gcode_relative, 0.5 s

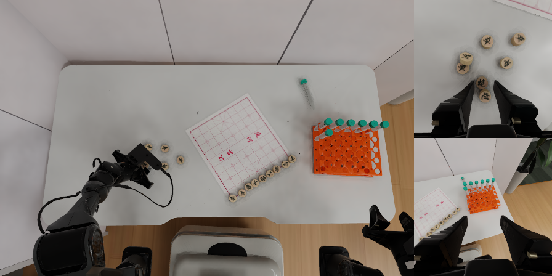R 164 -351 272, 72 -17 -67, -24 -97 -2, 67. L 314 308 30, 23 -24 -94, -68 -73 2, 39. Camera 210 92 938, 22 0 -98, -1 -100 0

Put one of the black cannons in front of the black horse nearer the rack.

T1 G91 G1 X0.0 Y0.0 Z0.0 A0.0 B0.0 C0.0 S67.8
T2 G91 G1 X2.4 Y0.7 Z-9.6 A0.0 B0.0 C0.0 S39.4
